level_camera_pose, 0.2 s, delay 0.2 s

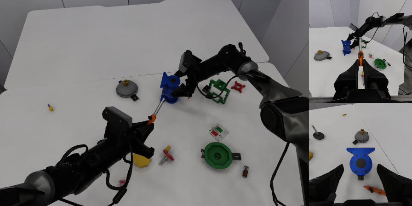R 80 595 538, -70 70 14, 20 1 98, 89. L -18 499 299, 63 34 70, 77 -16 -62, 9. Camera 688, 0 80 60, 100 0 0
R520649384430570514520501598089 L495625325563534570577484438009

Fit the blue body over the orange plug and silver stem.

R520650385431571514521500598089 L495625325563534570577484438000
